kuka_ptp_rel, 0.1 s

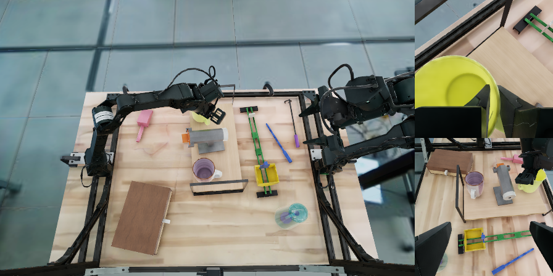R joints 0 58 96 -83 1 0, 4 -263 393, 2 72 -69, 100 -2 0, 81. L joints 20 120 101 -47 -14 -26, 219 13 136, 38 -28 -88, -62 -78 -2, 7. Camera -304 5 1036, 40 1 -92, -1 -100 -2

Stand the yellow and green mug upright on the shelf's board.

L: PTP_REL {A1 0.01, A2 0.08, A3 -0.21, A4 0.26, A5 0.05, A6 0.02}
L: GRIP(0.0)
